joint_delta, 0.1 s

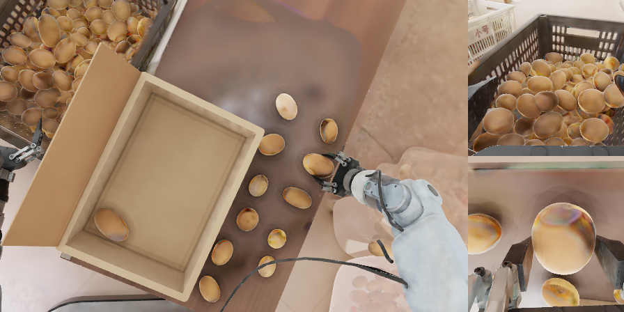R joints -110 -32 22 82 -118 -14 34, 430 -491 32, 24 29 -92, -91 40 -11, 55. L joints 77 -78 -31 -114 -11 24 6, 543 207 103, 95 -16 -27, -16 -99 0, 101. Camera 437 -155 1000, 2 -12 -99, 0 -99 12

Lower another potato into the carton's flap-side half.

R571483454520515505525487
